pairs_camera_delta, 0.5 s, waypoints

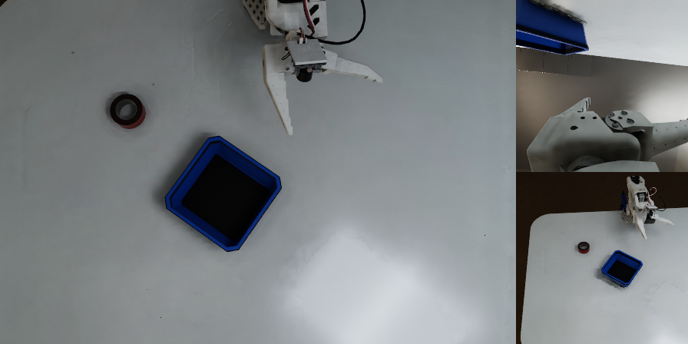R 53 -53 585, 7 100 7, 99 -7 9, 104. Camera 688, -3 -18 -98

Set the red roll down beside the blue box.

position x=-71 y=+2 z=-11 rotation rx=+20.8 ry=+11.2 rz=+18.3 grip=-45
